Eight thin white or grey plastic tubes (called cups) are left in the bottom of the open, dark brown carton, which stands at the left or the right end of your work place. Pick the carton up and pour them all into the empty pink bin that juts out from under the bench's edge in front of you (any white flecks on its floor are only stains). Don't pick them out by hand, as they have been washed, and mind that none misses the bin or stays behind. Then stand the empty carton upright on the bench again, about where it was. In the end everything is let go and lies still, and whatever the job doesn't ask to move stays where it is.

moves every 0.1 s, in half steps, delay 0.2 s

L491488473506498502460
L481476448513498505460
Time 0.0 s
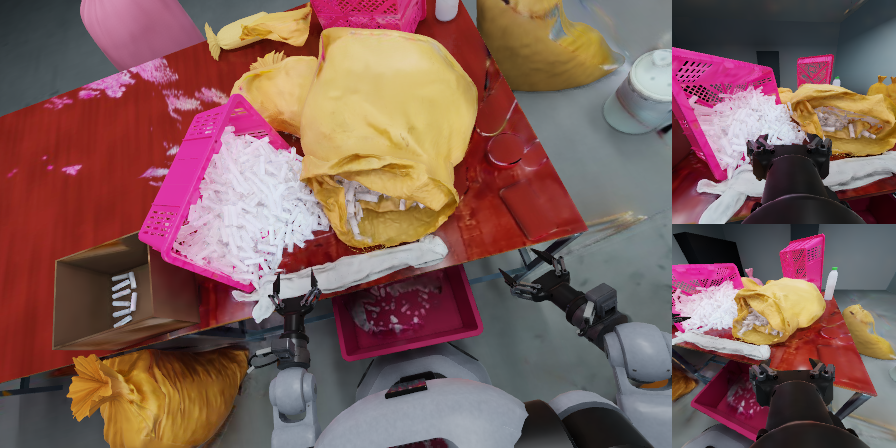C567 R559726306458556572588504548090e592685162 L427719309492522597599496509090e442701141

L476478432512496507466e473424433
L483490458505498504485e456446456
L489490460503502503494
L479474448509500503500
L473476435509500505500e484420450
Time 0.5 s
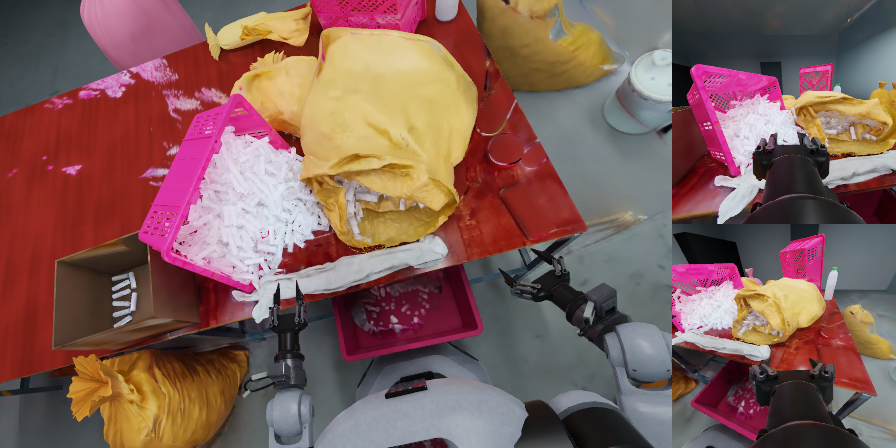C567 R559726306458556572588504548090e592685162 L423713298490512599599498511047e438689131

L483488460e475446470
L482488462501500504500
L474474450505500504500
L467474439505502504500
L478488462e488450481
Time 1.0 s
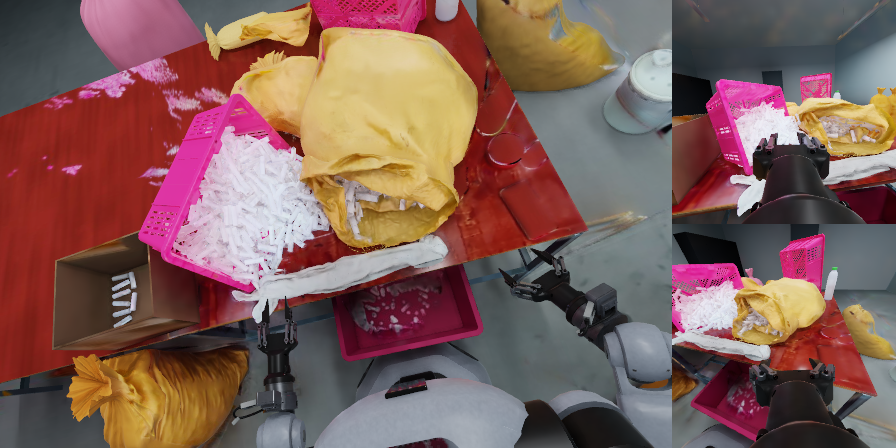C567 R559726306458556572588504548090e592685162 L418707285489505599599501511046e436675123

L474488465501502504500
L467476456502502505500
L457476444500500506500
L474486465
L469486469496502505500
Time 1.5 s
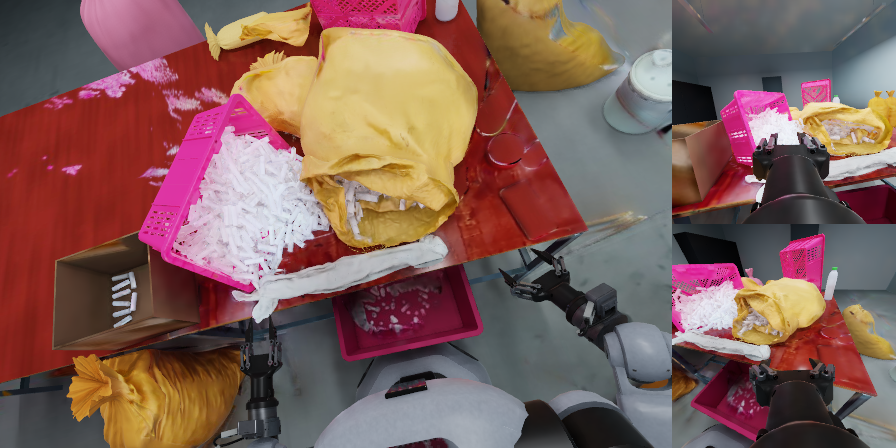C567 R559726306458556572588504548090e592685162 L410701273490502600599503510046e436661118

L458476463
L448472456495502507500
L468486471496500505500
L463486478493500502500
L449480477490502498500
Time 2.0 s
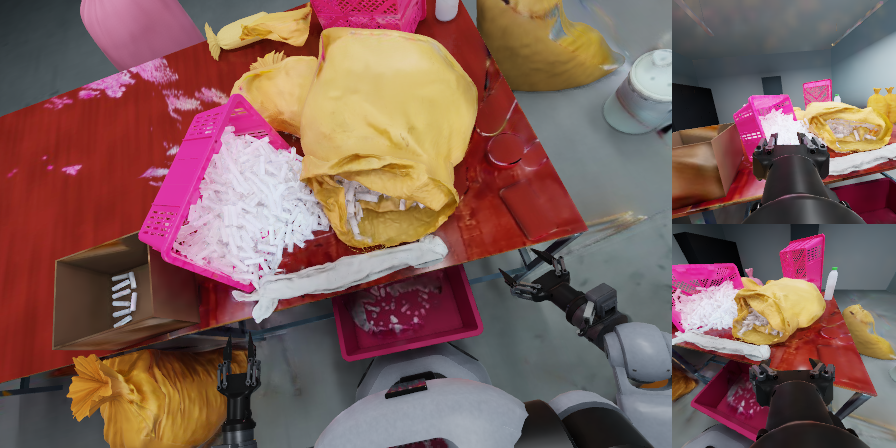C567 R559726306458556572588504548090e592685162 L401696265491504599599507509046e435648115

L437476473487502500500e487450500
L461486484493500502500e498478499
L456486492492500499500
L438484494486498493500
L429480497483500494500
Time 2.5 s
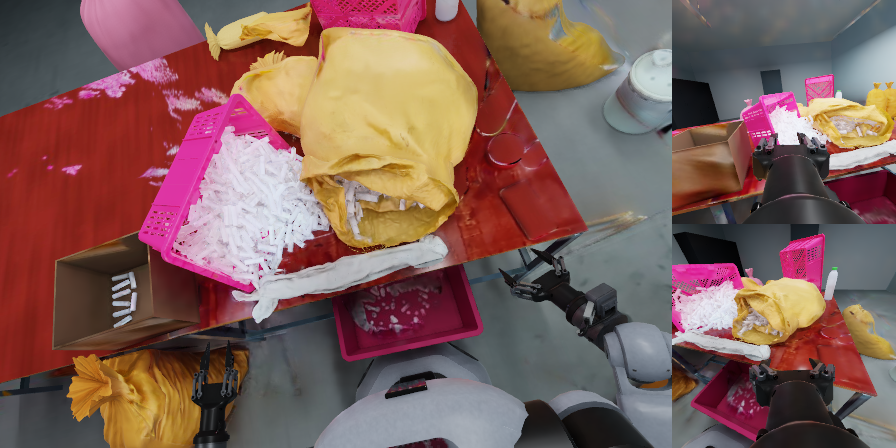C567 R559726306458556572588504548090e592685162 L390692261491511599600504508046e431639115

L431482509483500494500e465494509
L427488518481500493500e460510511
L427480525482498491500
L456486516491498497500
L461494520490498498500e465514513
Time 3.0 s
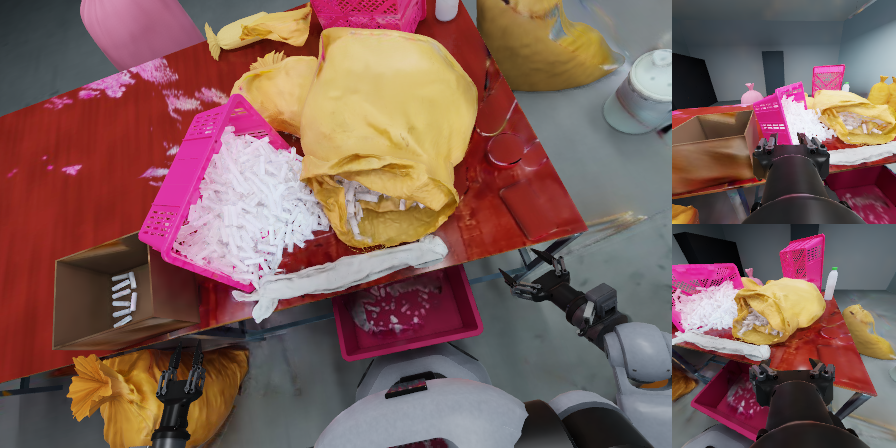C567 R559726306458556572588504548090e592685162 L371689264492528596599496510046e421635118

L445502529483496494500e446518521
L432490541482496496500
L457490525490498498500
L459496525490496498500
L447506534484494496500e441514534
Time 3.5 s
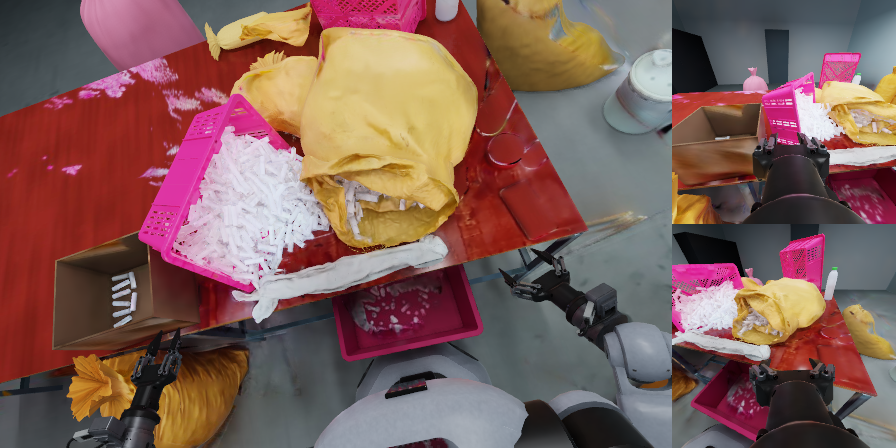C567 R559726306458556572588504548090e592685162 L360688271491539591599494513046e408637124

L439500546482494498500e425512547
L459492530492496499500
L461496531491496501500
L450506537485492499500
L447502547485494499500
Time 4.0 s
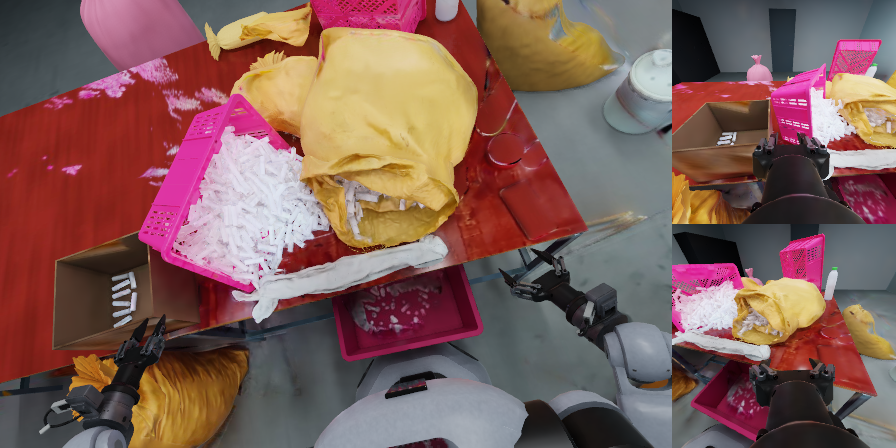C567 R559726306458556572588504548090e592685162 L348690278487551585598492519046e396638132

L464500529490496498500
L468502523492494499500
L470504523494494500500e469482533
L473504526494496500500e471480534
L476506519493496502500
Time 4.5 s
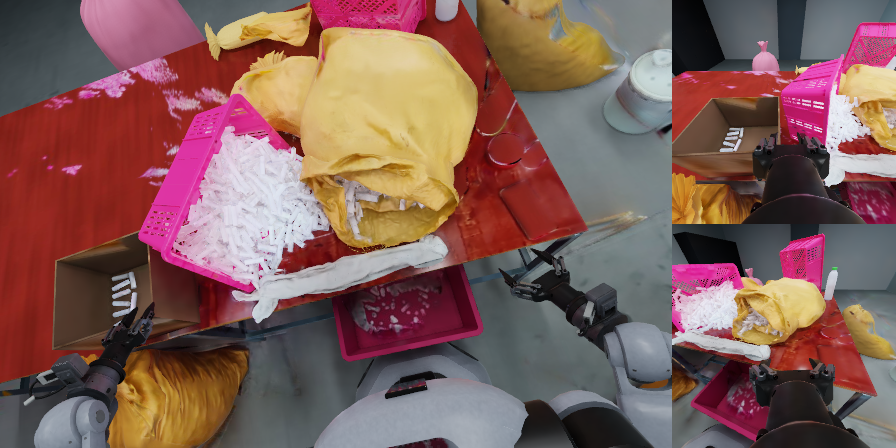C567 R559726306458556572588504548090e592685162 L339691287484559579597493525046e385637141

L482502515496498501500
L485502512496498501500
L486502510
L489502513496498499500
L488502510
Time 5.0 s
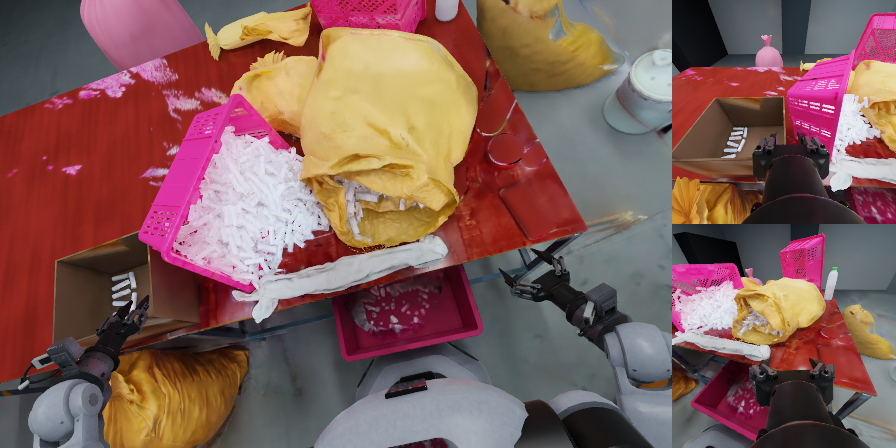C567 R559726306458556572588504548090e592685162 L334692291482562576596495527046e380635147

L489500513497498501500
L494502506
L499500504
L499500502
hold
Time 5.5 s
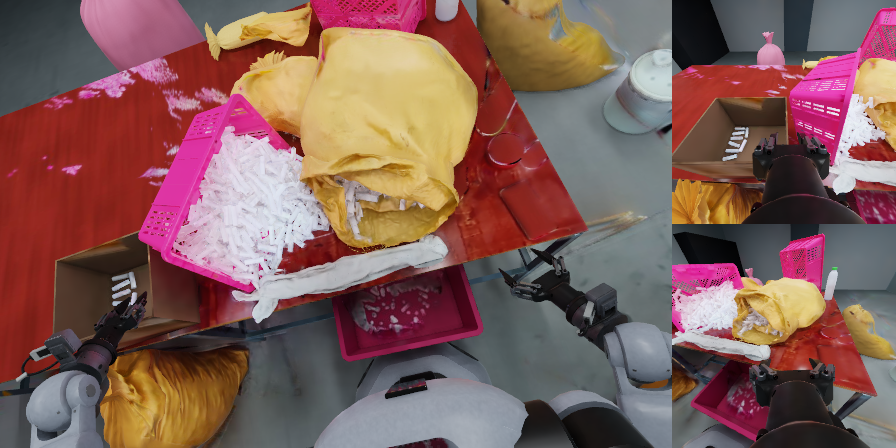C567 R559726306458556572588504548090e592685162 L332693293481563575596495529046e377635151

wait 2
L492522523492502497500
L483542541487502495500
L483544547486502497500
L479548541490500498500
L481550540492500497500
L484548537492500497500
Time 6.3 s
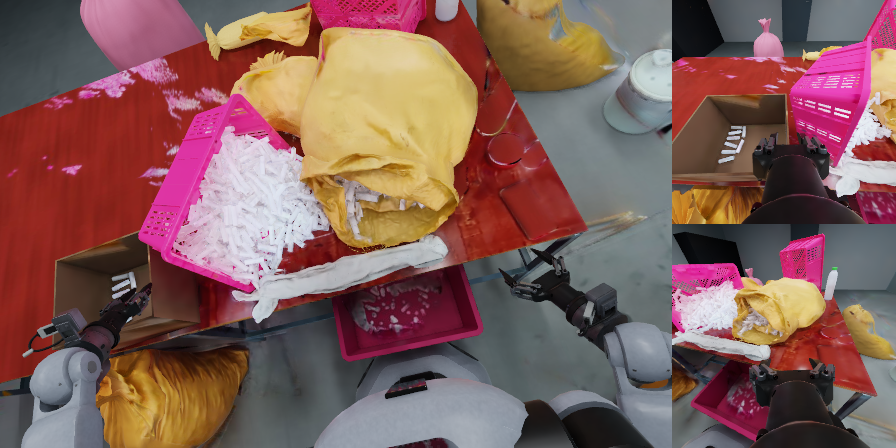C567 R559726306458556572588504548090e592685162 L329701301483570570596495528046e372636161

L489530524
L491524518
L489526517
L493526519
L495522515
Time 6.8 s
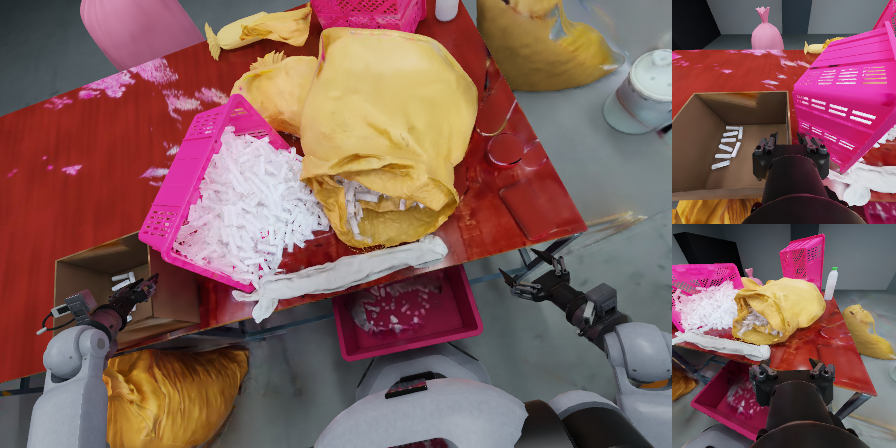C567 R559726306458556572588504548090e592685162 L327709309484572568596495528046e367636171

L496518511
L497516509
L497514509
L497514509
L497514509
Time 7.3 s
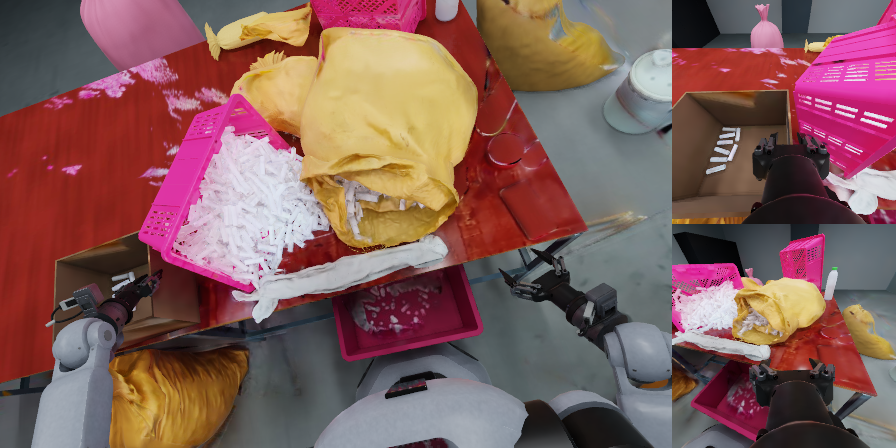C567 R559726306458556572588504548090e592685162 L326713312484572568596495528046e366636175

L498512506
L499506502
hold
hold
hold
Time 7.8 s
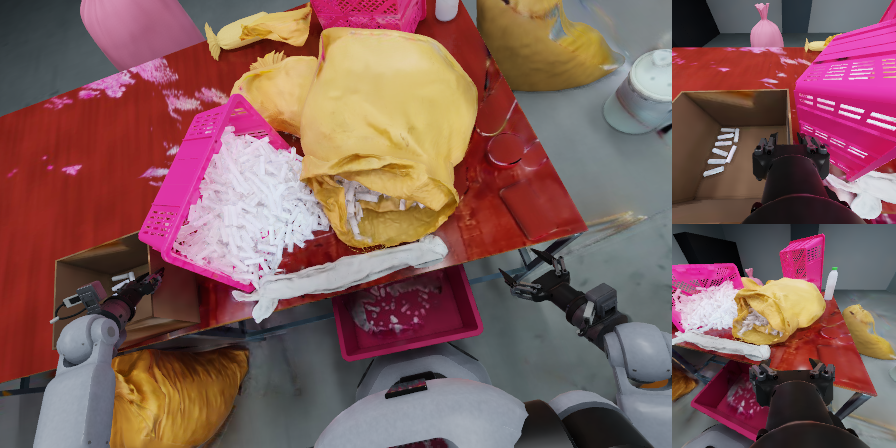C567 R559726306458556572588504548090e592685162 L325715313484572568596495528046e365637177

L500502500498500499460
L500502500498500499460
L500500500500500500466
L497498501500500500486
L500498500
hold
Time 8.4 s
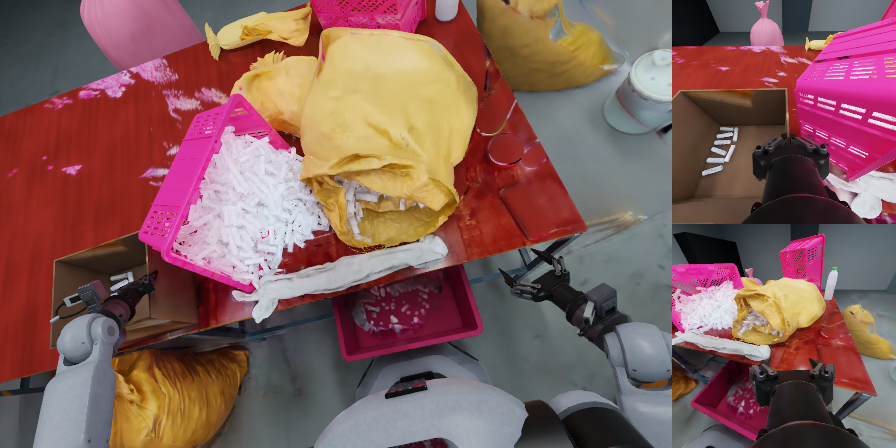C567 R559726306458556572588504548090e592685162 L325715313484573567596495528006e365637177

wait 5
L484454496507500498496
L469406493513500498496
L454372487526496505496
L450364484532494512496
L468372471535496515496
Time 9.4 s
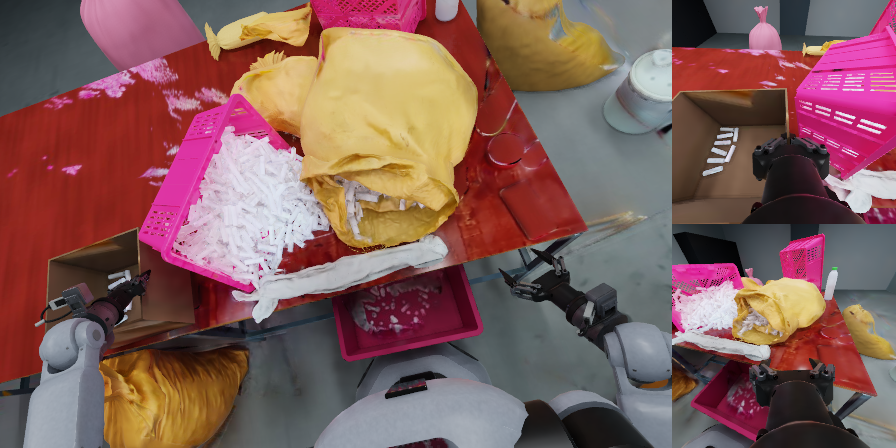C567 R559726306458556572588504548090e592685162 L322701311485568572596492527006e367637171

L480374467541498517496
L489420479526498511496
L494470494509500505496e508512484
L501490504
L496488505
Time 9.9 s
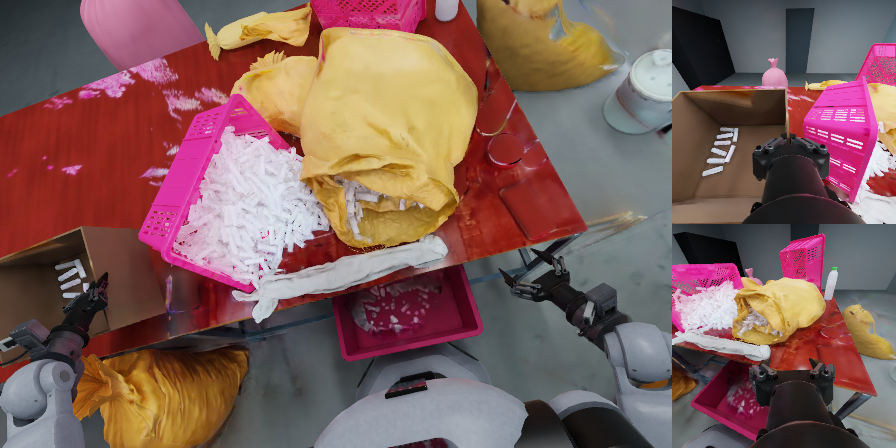C567 R559726306458556572588504548090e592685162 L317680305479550584596494527006e373637158

L495490502
L495490502
L495490502
L495490502
L495490502
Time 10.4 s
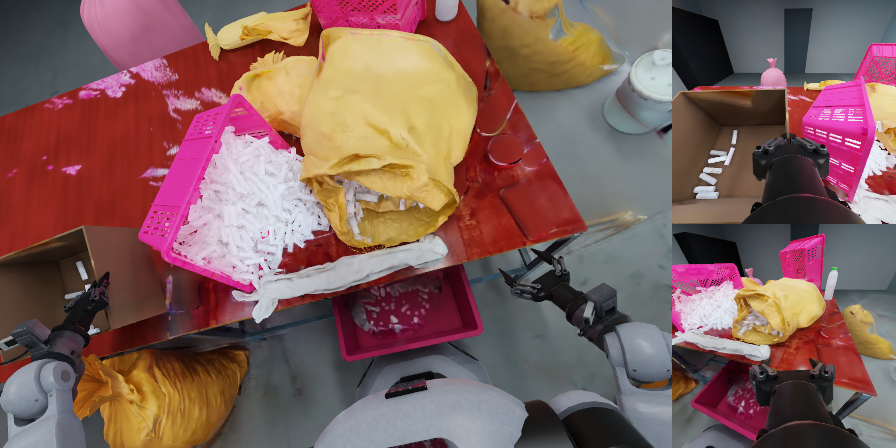C567 R559726306458556572588504548090e592685162 L318680305479549585596494527006e373638158

L495492502
L497494501
L497496501
L497496501
L497496501
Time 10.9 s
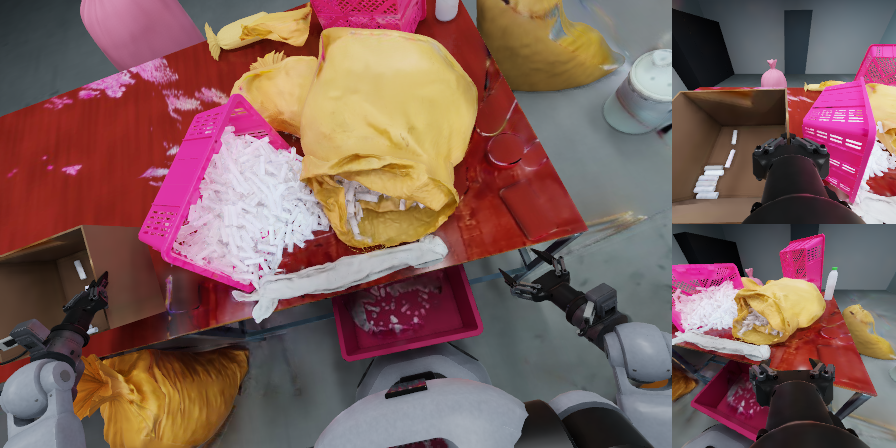C567 R559726306458556572588504548090e592685162 L317679305479548585596494527006e374638156

L497496501
L497496501
L498496499
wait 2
L502458471515500505496
L505416444530500511496
L515408418532504512496
L533420416528508510496
L539440427521510508496
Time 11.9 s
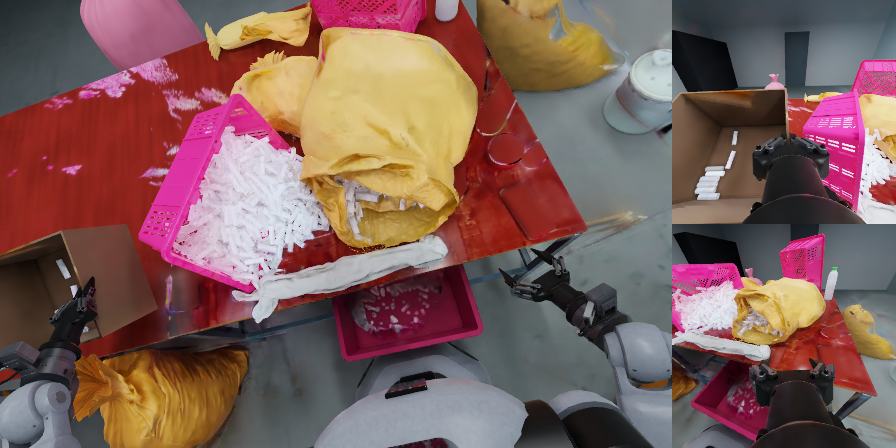C567 R559726306458556572588504548090e592685162 L318666295477533592597496525006e381639147

L537456439513510505496
L536462447511512504496
L524472462509508503496
L527476461506508502496
L540474455503514503496
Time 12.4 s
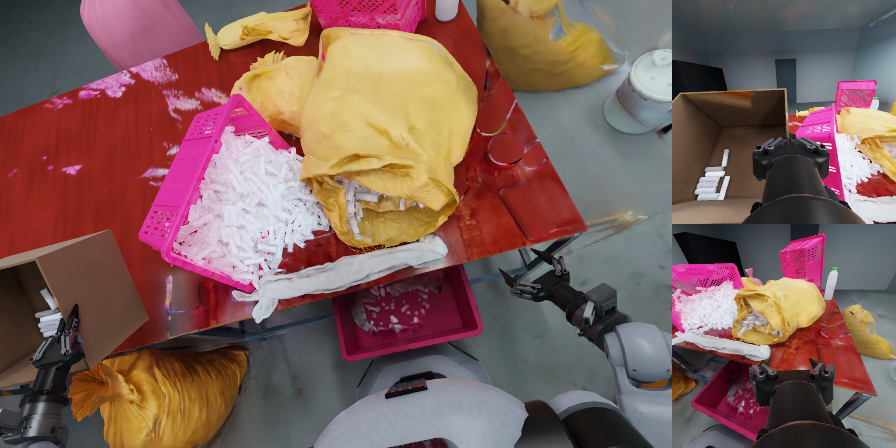C567 R559726306458556572588504548090e592685162 L327654279484519597599498517006e394642133

L545468446505514504496e543514471
L528478459504510501496e531514479
L533480463502510501496
L544478456502514501496
L549476448500516500496
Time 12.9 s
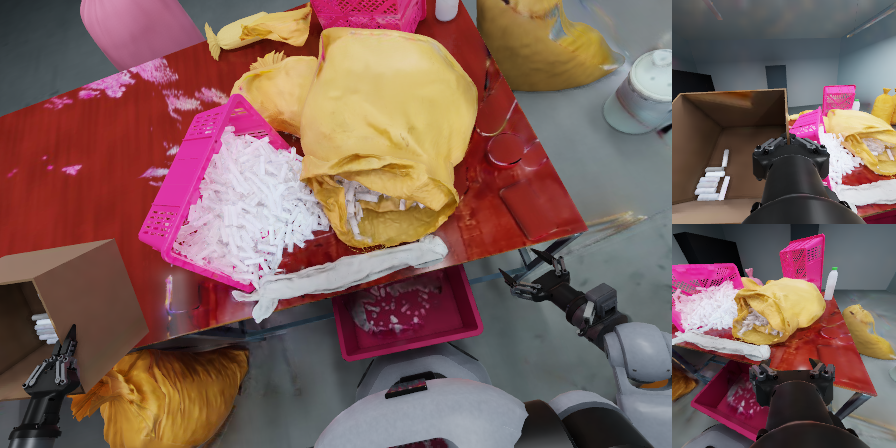C567 R559726306458556572588504548090e592685162 L337648269495516598600500505006e402644127

L535484464500512500496
L534484466500510500496
L547484458498512499496
L556480452498514499496
L541486468499510497496
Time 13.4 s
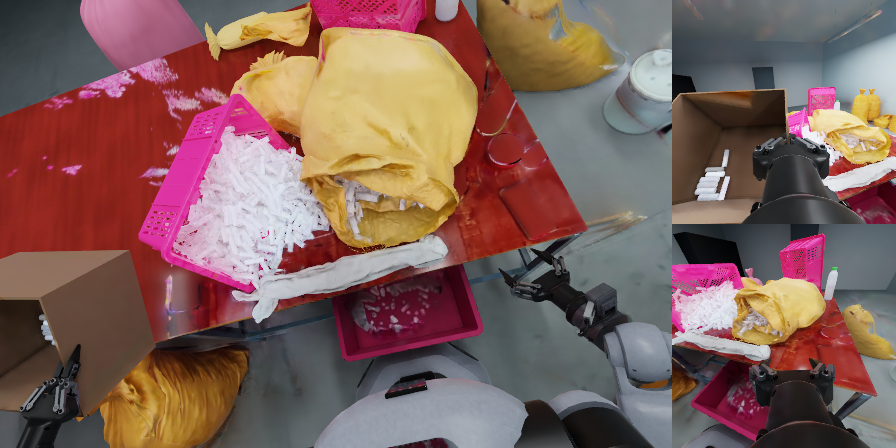C567 R559726306458556572588504548090e592685162 L348644257507517598600501493006e409643123

L544488473499510496496
L558486470499512496496
L566484465499512496496e538506484
L546488474499508496496e528508489
L550490480500506494496
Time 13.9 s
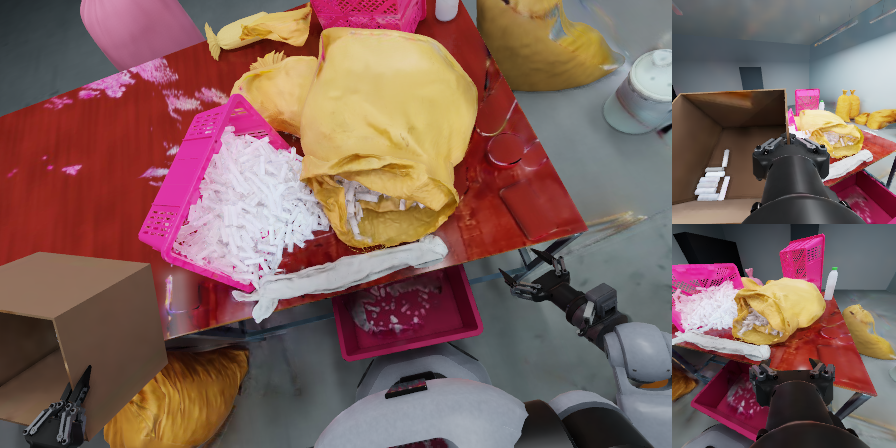C567 R559726306458556572588504548090e592685162 L362640248517517597599499483006e417642120

L563492480499508491496
L577492477500508489496
L554494486500506494496
L556500486497502490496
L568502484495502485496
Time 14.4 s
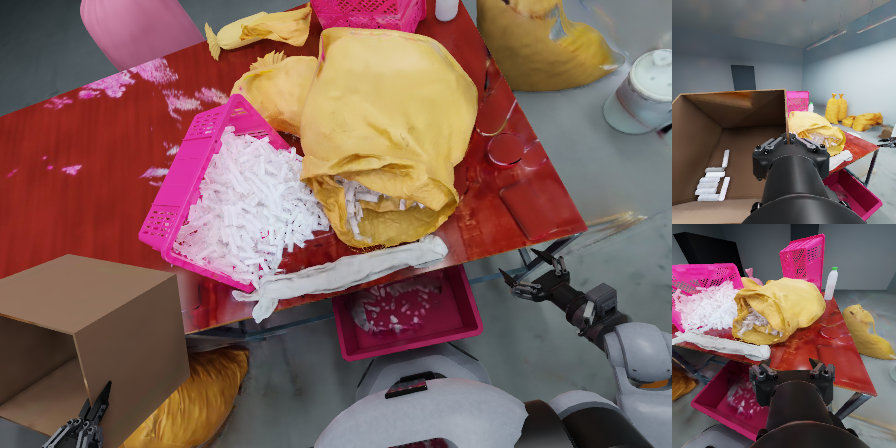C567 R559726306458556572588504548090e592685162 L375638243523517596597494478006e427643116

L577506481494502483495
L555504488496502488495
L555508488492500486495
L567512486488496481495
L576516483485496477495
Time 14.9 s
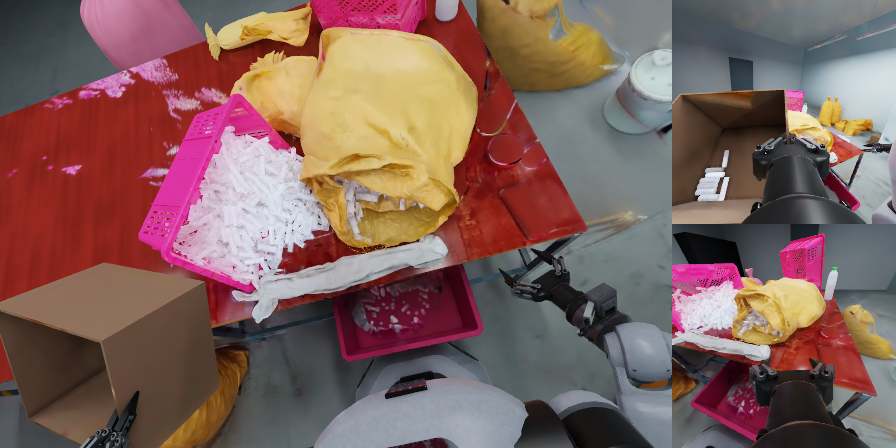C567 R559726306458556572588504548090e592685162 L389639240525518595596482479006e440640114

L553510489491498484495e556460499
L554512492489498483495e554456503
L565520492486496476495
L567520492486496476495
L568520499491496473495
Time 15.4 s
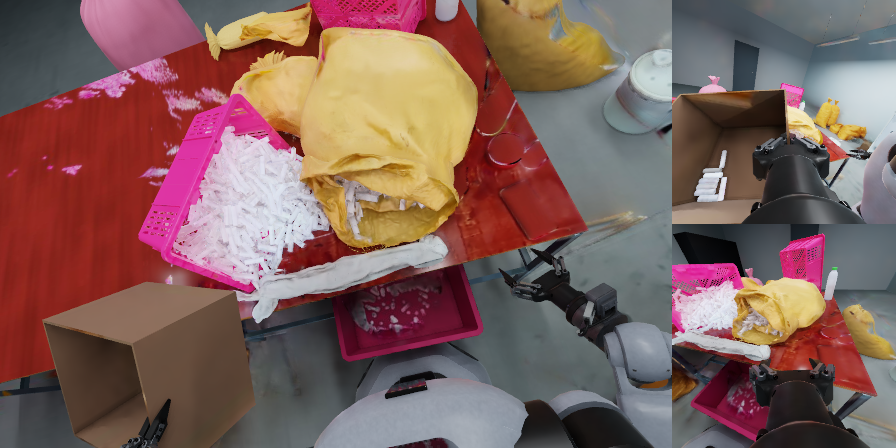C567 R559726306458556572588504548090e592685162 L403642237524525594592464486006e455633114

L573522505493496468495
L563518508493498472495e546460513
L557516519501502468495e523464508
L561518526507502462495
L563512538517508459496
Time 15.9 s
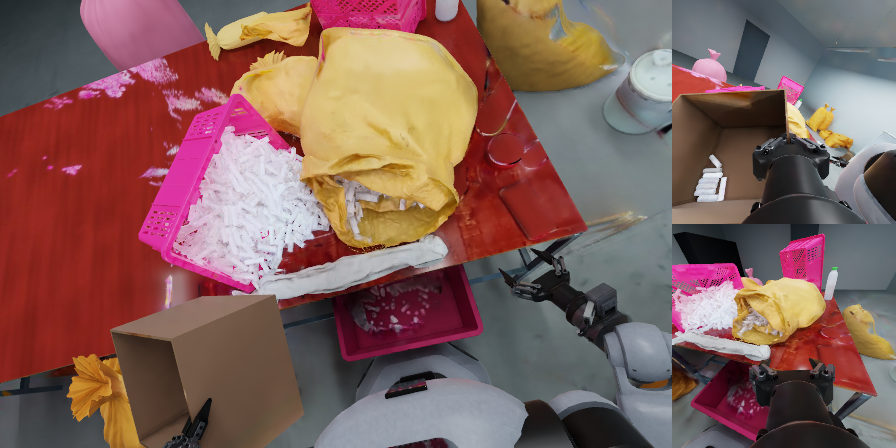C567 R559726306458556572588504548090e592685162 L416647239527525593582444491006e466627115

L554504543522512463496e448500490
L548496549524516464496e415496488
L546498549522518463496
L547494553524520464496
L547486558524522464496e370544501
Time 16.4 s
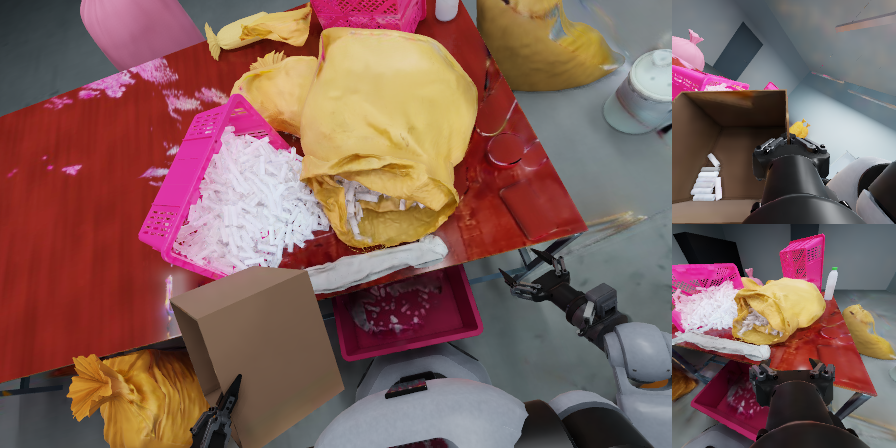C567 R559726306458556572588504548090e592685162 L426648249540500592561426474006e453629115

L551484559519522466496e366536513
L552488557514522469496
L543486541511518476496
L544484537506518477496
L546484544503518475496e403528539
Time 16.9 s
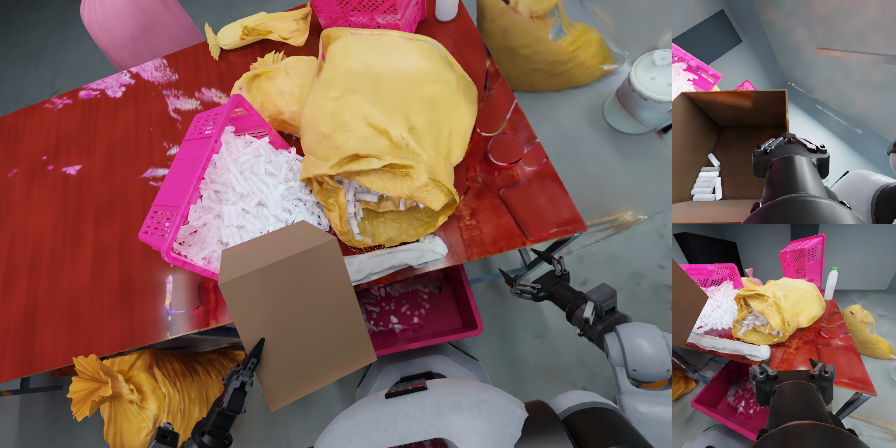C567 R559726306458556572588504548090e592685162 L435646262551476583537419454006e425641117

L553480543503520475496e400528547
L539486523502514484496
L532488516500510487496
L532488518498510487496
L537486516498512487496
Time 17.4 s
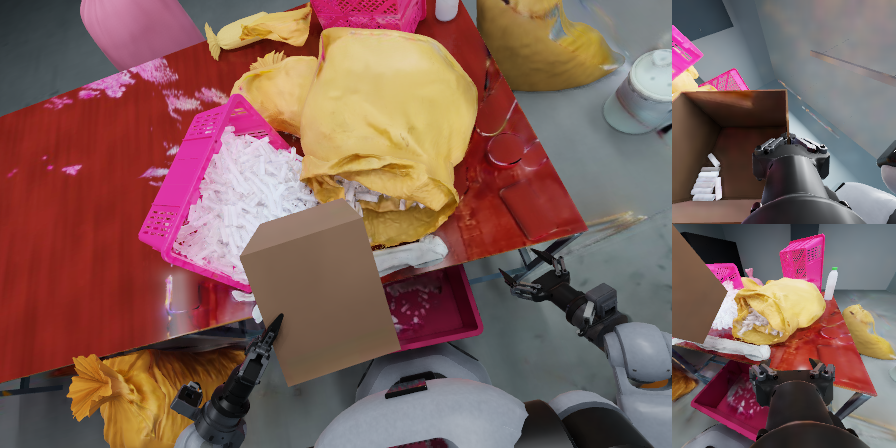C567 R559726306458556572588504548090e592685162 L442644272555469578521415451006e406647125

L532488512498510489496
L524488509499508491496
L523488506499508491496
L519490505499508491496
L520490503500508494496
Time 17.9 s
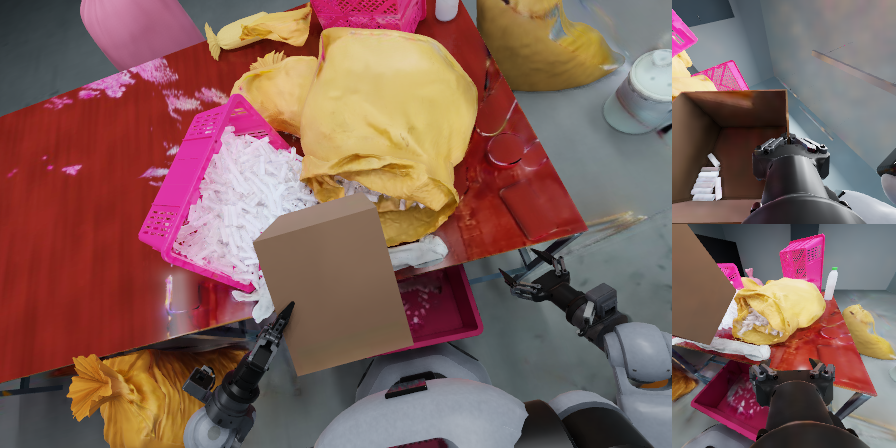C567 R559726306458556572588504548090e592685162 L447643276557467575513413452006e398650131

L518490504500506494496
L518492504499506491496
L515492499498506493496
L510494495
L506494496
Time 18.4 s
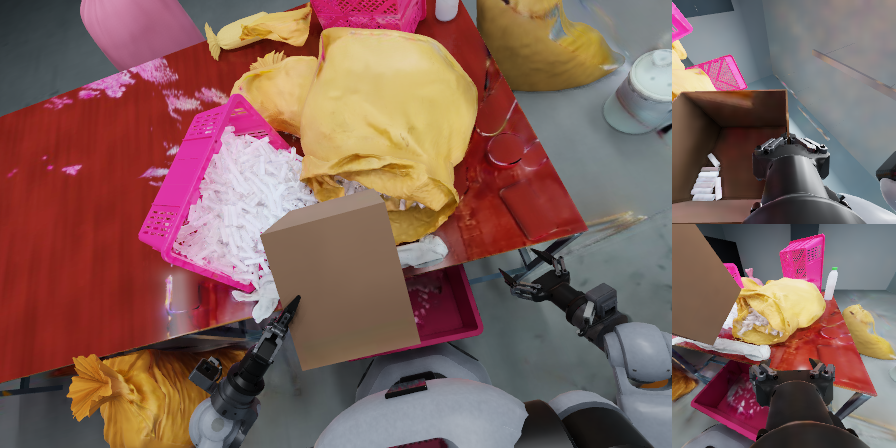C567 R559726306458556572588504548090e592685162 L450643278559466573508413452006e394651135

L506494496
L506494494
L506494494
L506494496
L506494496
L533506486508502490496
L557516478514502484496
L574520472516504480496
L555512478510504484496
L550504486504504476496
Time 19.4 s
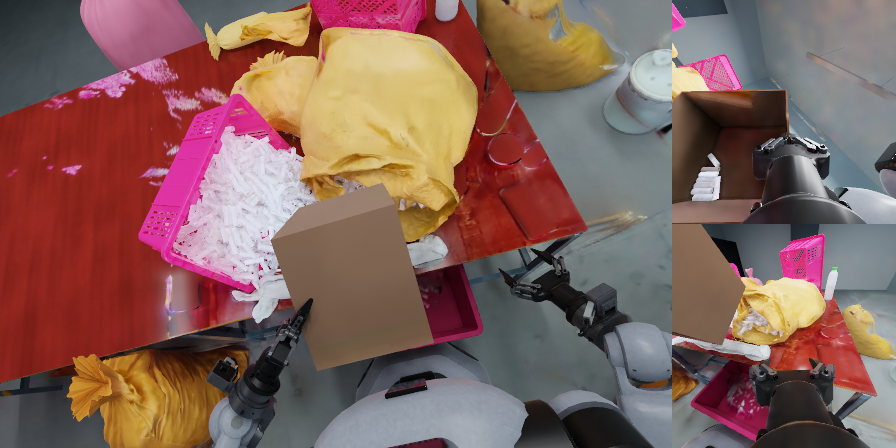C567 R559726306458556572588504548090e592685162 L458646275556456570505417444006e391655139

L554496492506500466496
L554498486507502462496e522600521
L542500483507502464496e553602500
L525502490503502467496
L517500494500504470496
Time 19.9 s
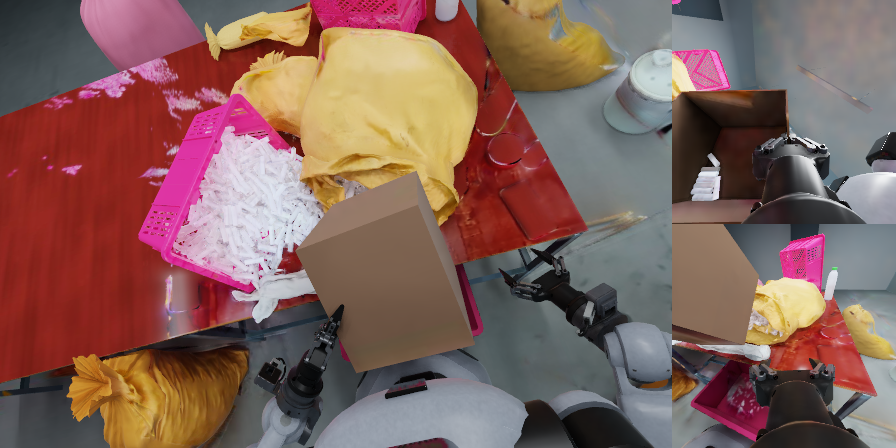C567 R559726306458556572588504548090e592685162 L467649273543441568487421440006e390670146

L511502498499504474496
L506500500498504476496
L498502499499506478496
L492502497501506481496
L484506496501504481496
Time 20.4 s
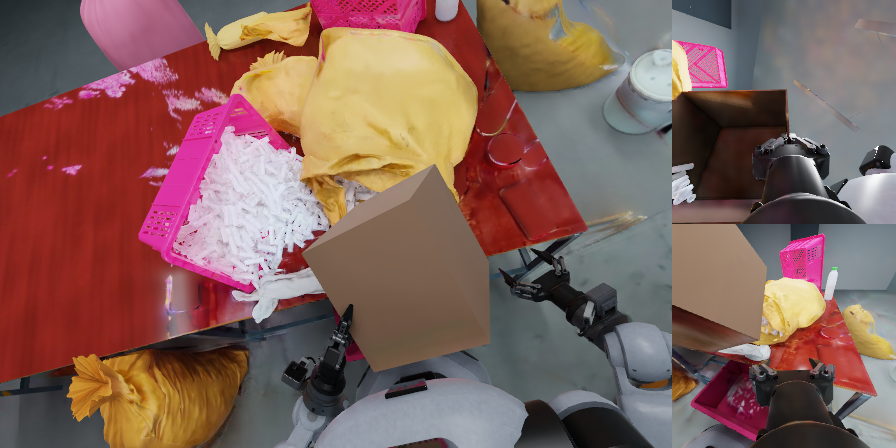C567 R559726306458556572588504548090e592685162 L468652274532435568471424442006e399683145

L479508492501504481496
L476512491502504482496
L475514493502504482496
L475516493502504482496
L476516491502504482496e521514495
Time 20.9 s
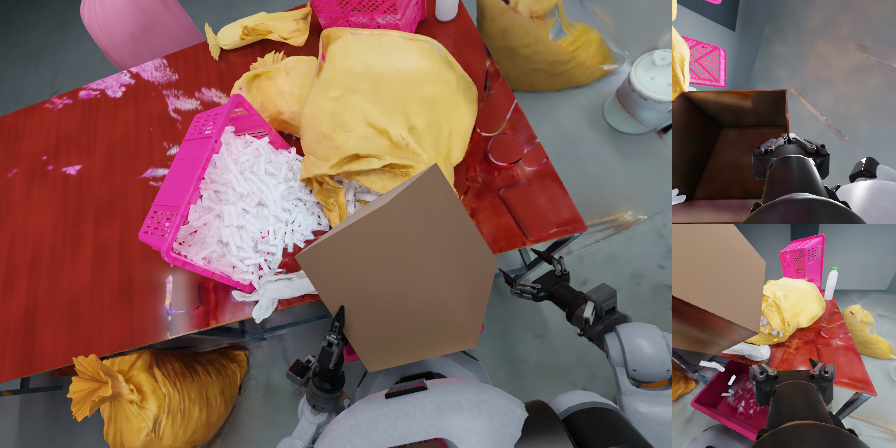C567 R559726306458556572588504548090e592685162 L462656274525431568460429442006e402687146

L471520492503502480496e523514496
L465522491501502479496
L467528490503504480496
L468528488503504480496
L467530490503502480496
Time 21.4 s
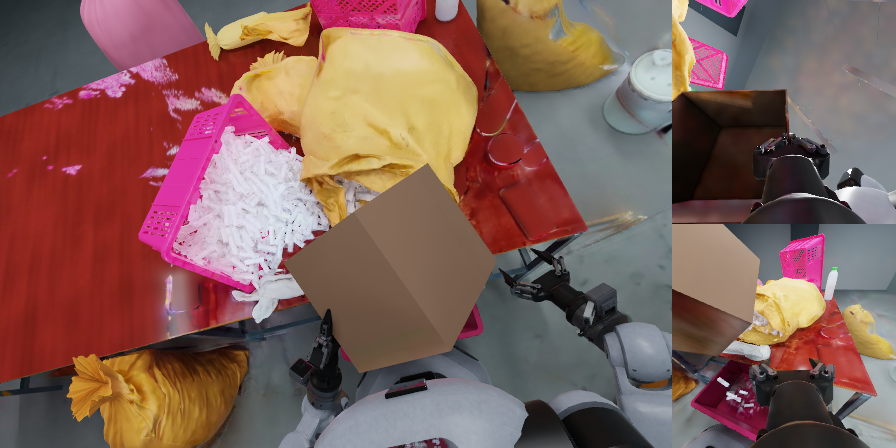C567 R559726306458556572588504548090e592685162 L454663273516427566450436441006e406690146

L469528491503502480496e531520496
L483516494502502488496e527514495
L493502495
L498496493
L498494493
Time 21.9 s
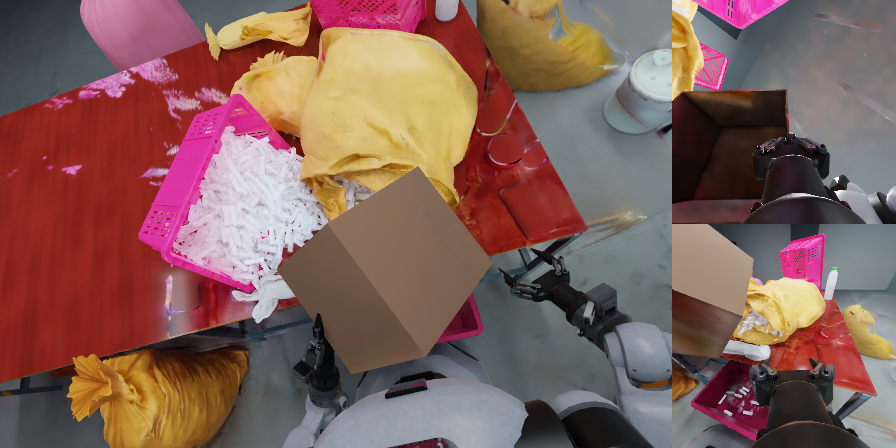C567 R559726306458556572588504548090e592685162 L448669272509425565444442441006e409693146

L502474501499498504496
L504454506498492512496
L506436506496492522496
L508432507493494530496
L514434503496496535496
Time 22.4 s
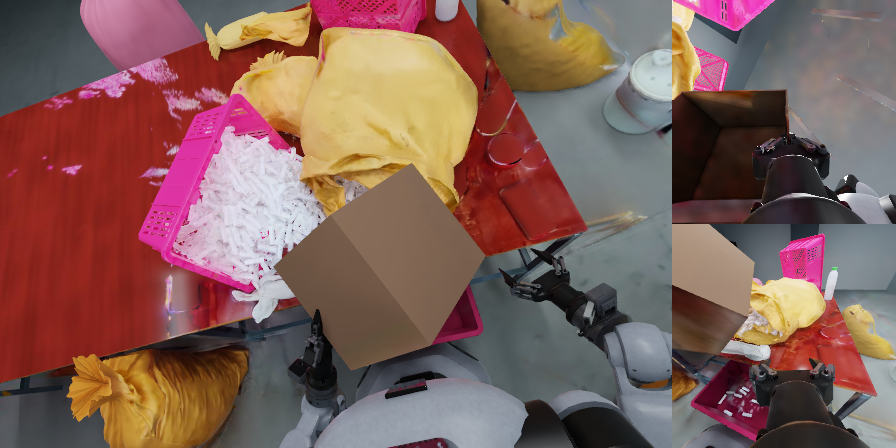C567 R559726306458556572588504548090e592685162 L449663274513428569454434440006e407688144

L518438498498500535496e460432481
L521446495498504535496e459430485
L524448492500506536496
L523448489501508537496
L520448486501508537496
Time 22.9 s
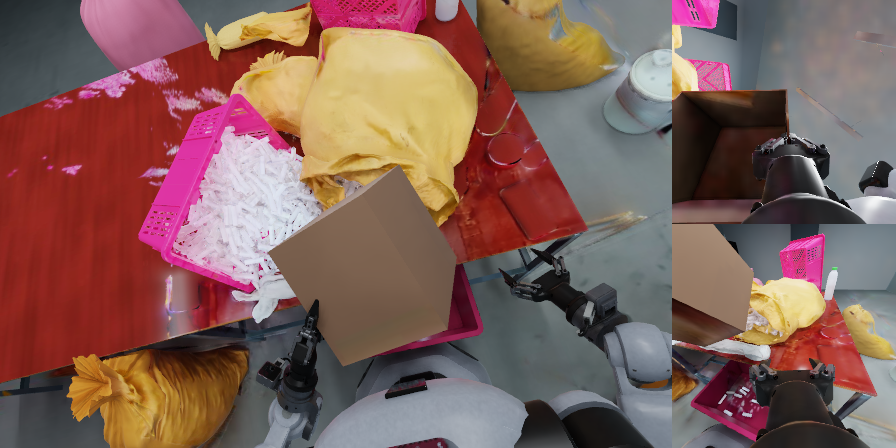C567 R559726306458556572588504548090e592685162 L454650277535440572481420443006e397673141

L513466488501506522496
L510482491501504504496
L506494494
L506494494
L506492494
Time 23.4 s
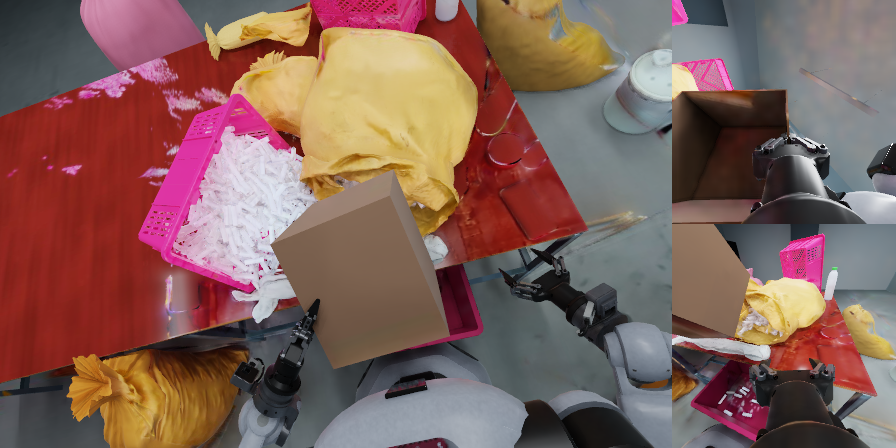C567 R559726306458556572588504548090e592685162 L457644276546448571495418443006e393659138

L506492494
L505494493
L505494493
L505494493
L505494493
L505494493
L480482486498500512496
L454472479494496528496
L440480472490492528496
L438494467485488522496
L441500468486488516496
L445500465486488514496
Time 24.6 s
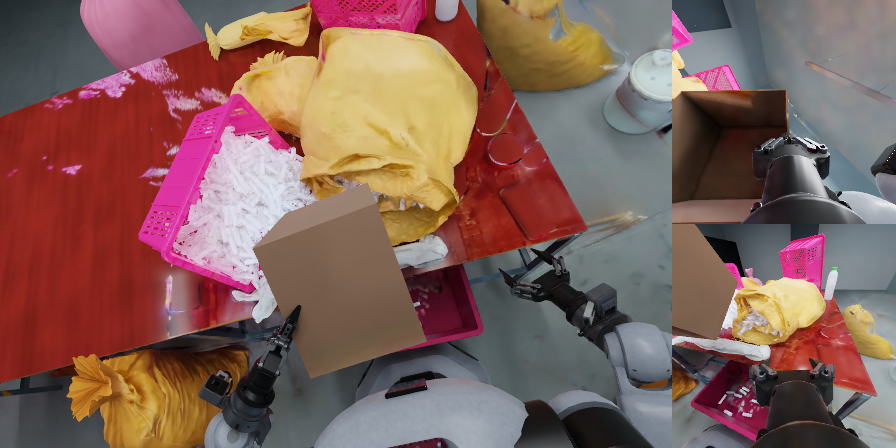C567 R559726306458556572588504548090e592685162 L446642272551463578513414450006e404646128

L445502459483488513496
L448504462483488513496
L451502459481486512496e603444474
L449502452479484511496e614440480
L457500459484486509496
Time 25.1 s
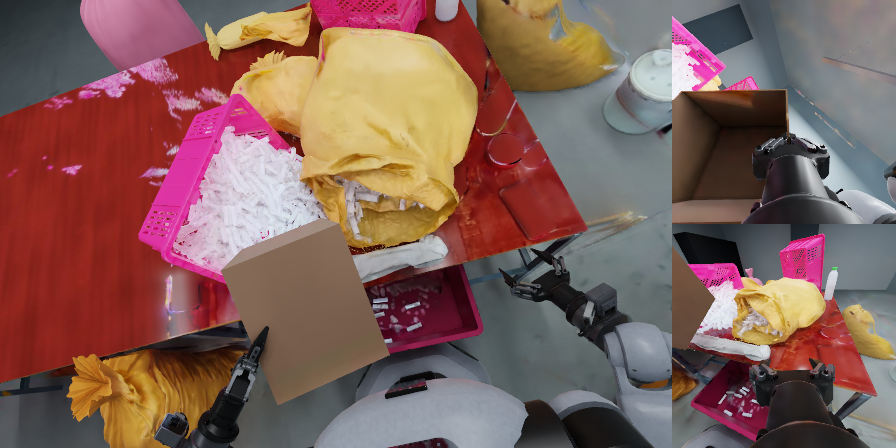C567 R559726306458556572588504548090e592685162 L433644264545483588530411467006e428630117

L460498458483486511496
L454496451480484514496
L463498461483488511496
L462492463484488513496
L457486455482486519496
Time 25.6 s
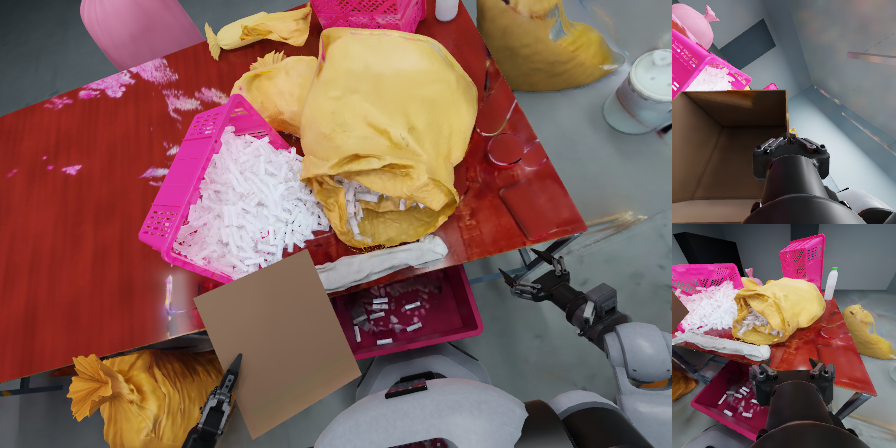C567 R559726306458556572588504548090e592685162 L422646254533503594546412487006e451618116

L466490466488488515496
L467486475491492520496
L461480473492494529496
L444478473495494537496e518524496
L447474483500498536496e497542486
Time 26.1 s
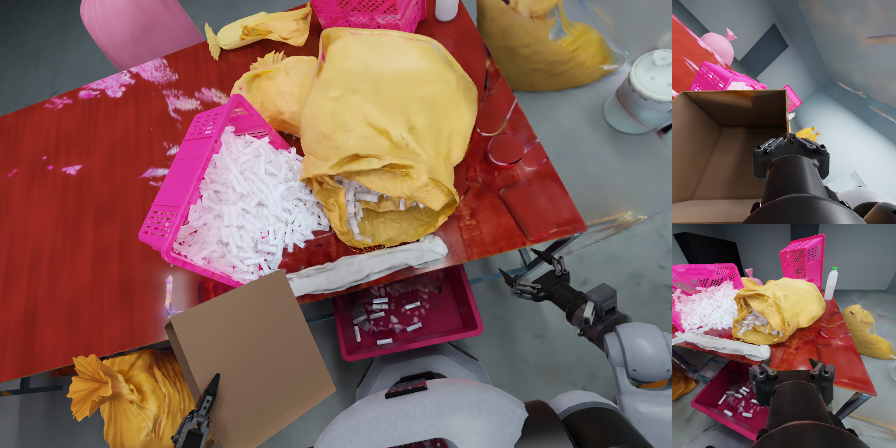C567 R559726306458556572588504548090e592685162 L413644246523520595564423501006e462613118

L447472493506502536496
L449474500507504539496
L449474505508504537496
L446476508510504536496e452556485
L442478513512502536496e444568484
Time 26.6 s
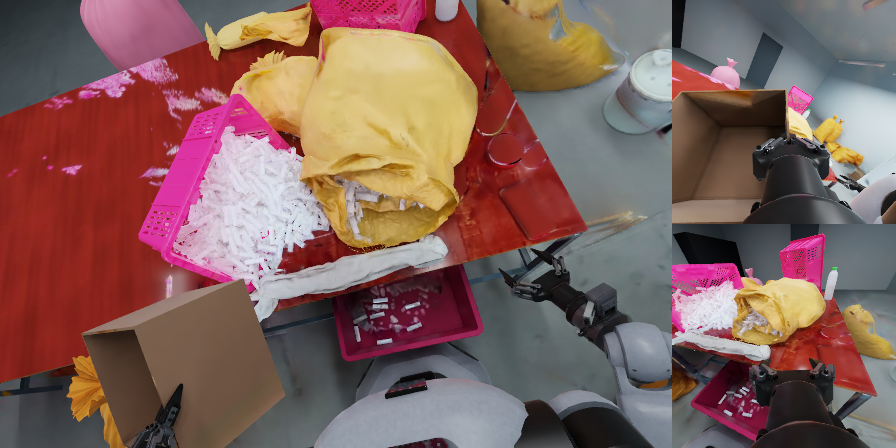C567 R559726306458556572588504548090e592685162 L401639244515524596587450499006e459621116

L441476517514502537496
L439484520513500535496
L434488525512498532496
L458494517508498518496e460548500
L460498517507496515496e461550503
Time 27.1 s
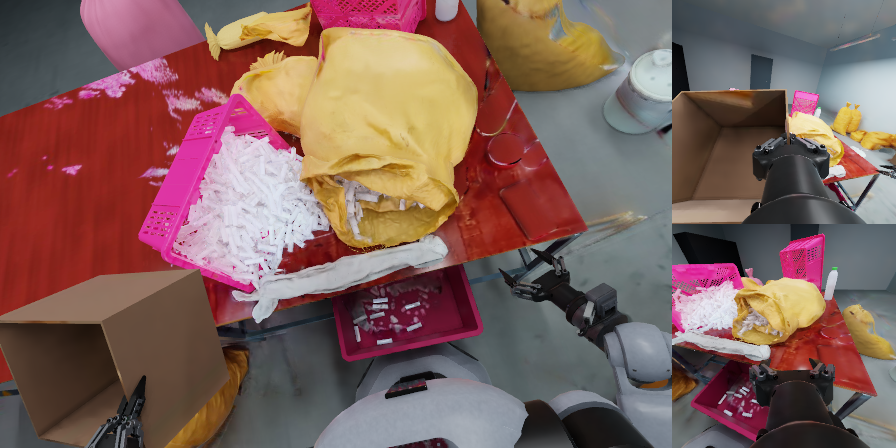C567 R559726306458556572588504548090e592685162 L386636248507519598598483496006e447633114

L448500526509496522496
L445498529509496522496
L448504532506494517496
L444508537505492515496
L443508541505492515496
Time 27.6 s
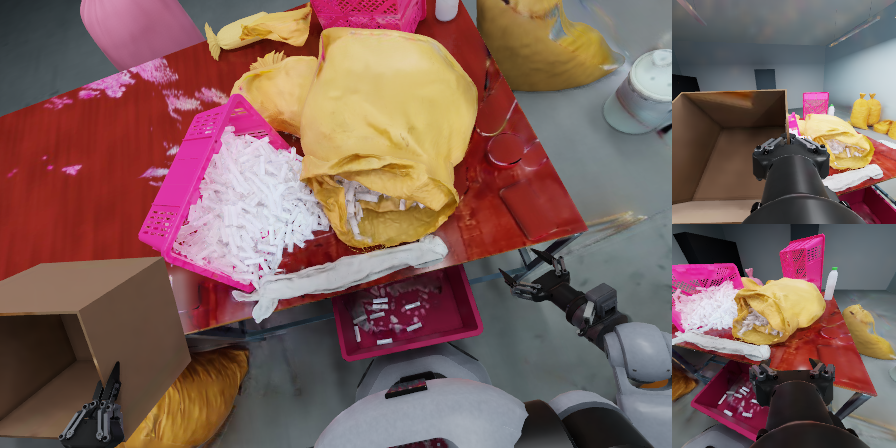C567 R559726306458556572588504548090e592685162 L373637254499514599600502501006e436642115

L462506529503496510496
L464510529500496506496
L451514540497492508496
L447516547497492508496
L466514534498496506496e456510516
